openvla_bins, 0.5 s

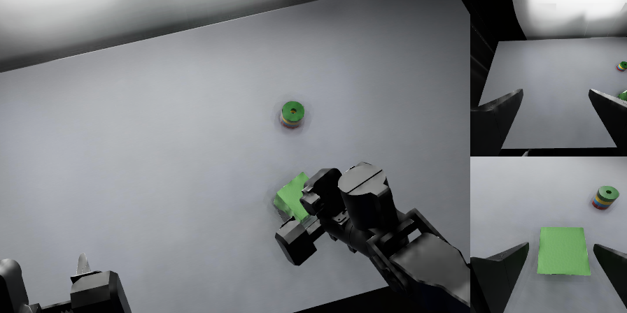R 114 69 708, -45 -24 86, 77 -58 24, 86. L -206 124 449, -18 -43 88, 97 -21 10, 86. Camera 744, 0 -37 -93

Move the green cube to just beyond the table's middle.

124 129 141 128 128 128 214 128 128 128 128 128 128 255
